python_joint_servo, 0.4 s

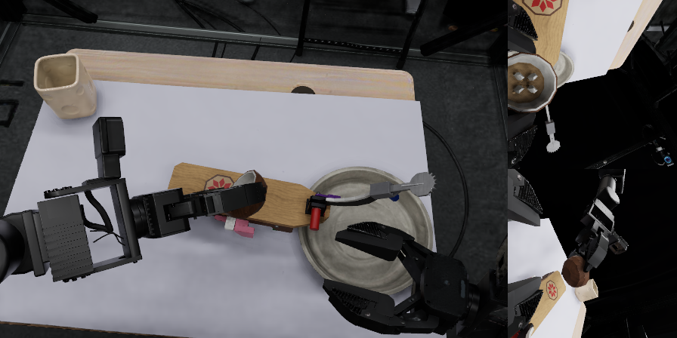R joints 6 -92 39 -137 -69 -23 24, 275 -71 221, 26 96 -7, 90 -27 -33, 67. L joints -90 80 -111 -141 133 2 8, 366 41 209, 43 -81 -40, -22 -53 82, 72. Camera 155 21 759, 41 3 -91, 7 -100 0
right.servo_j([0.098, -1.613, 0.685, -2.390, -1.208, -0.410, 0.423])
right.gripper.move(0.067)
left.servo_j([-1.571, 1.403, -1.944, -2.456, 2.319, 0.035, 0.135])
left.gripper.move(0.072)

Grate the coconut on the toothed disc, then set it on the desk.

right.servo_j([0.056, -1.534, 0.639, -2.451, -1.224, -0.250, 0.344])
right.gripper.move(0.082)
left.servo_j([-1.553, 1.445, -1.960, -2.448, 2.310, 0.077, 0.019])
left.gripper.move(0.031)
